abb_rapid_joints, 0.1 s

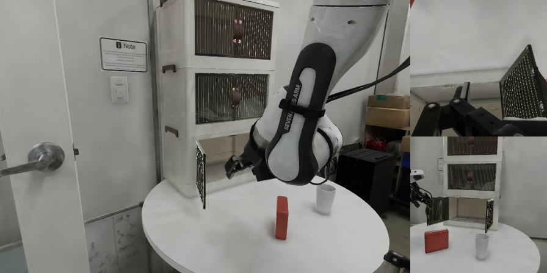R joints 48 21 -40 -150 1 204 22, 567 31 199, 62 -12 -78, 18 98 0, 87. Camera 46 500 486, 82 -53 -23, -54 -84 0
MoveAbsJ [47.5,21.4,-40.5,-150.5,1.4,203.8,22.1], vmax, fine, tool0;
g_MoveTo 86.7;

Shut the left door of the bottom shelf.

MoveAbsJ [37.3,21.2,-33.4,-145.2,-10.4,205.9,22.9], vmax, fine, tool0;
g_MoveTo 86.5;
